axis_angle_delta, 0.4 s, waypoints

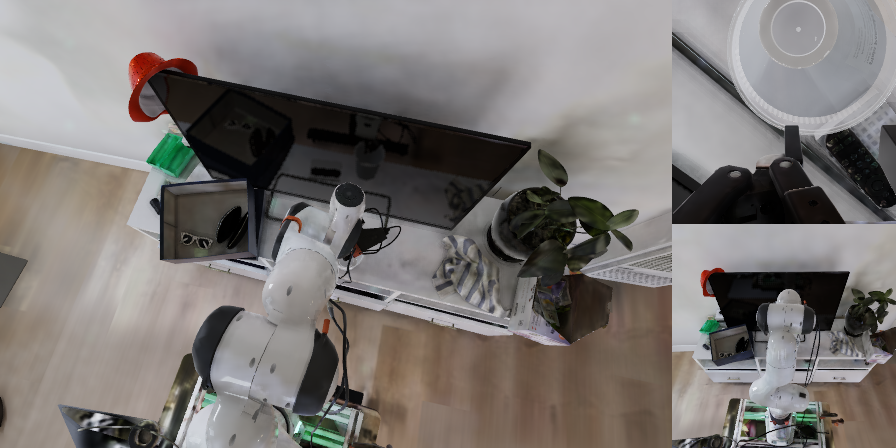R 559 -49 210, -5 3 -100, -72 69 6, 43. Camera 253 -111 1329, 30 8 -95, 27 -96 0

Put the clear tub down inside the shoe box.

position: 0.7 -4.1 -1.2; rotation: 0.59 0.36 -0.72 3.9; gripper: 4.2
